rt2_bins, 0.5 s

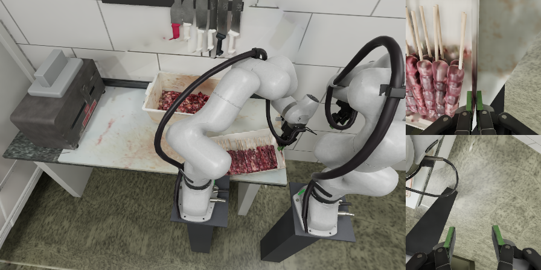R 337 -368 287, -1 0 -100, 49 -87 0, 56. L 329 -162 49, -24 22 -95, 33 -90 -29, 8. Camera -441 196 1189, 58 6 -81, 11 -99 1

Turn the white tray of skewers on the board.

0 128 128 128 128 128 128 96 145 124 131 129 127 137 254
